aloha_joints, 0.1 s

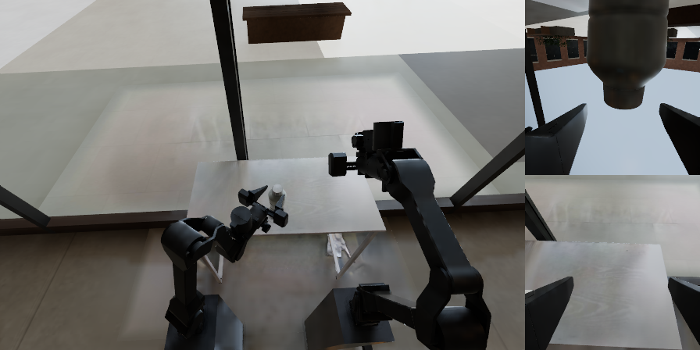R joints 0 70 74 -45 -1 0, 353 -247 340, 76 1 -65, 2 -100 0, 86. L joints -36 111 28 83 0 179, 357 -14 183, 80 -60 0, 60 80 -2, 67. Camera -95 23 845, 63 0 -78, -4 -100 -3
[-0.635, 1.930, 0.484, 1.442, 0.006, 3.127, 0.77, -0.001, 1.229, 1.297, -0.777, -0.013, -0.008, 1.00]

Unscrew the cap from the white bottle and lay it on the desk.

[-0.636, 1.969, 0.504, 1.475, 0.005, 3.125, 0.79, -0.001, 1.229, 1.297, -0.777, -0.013, -0.008, 1.00]
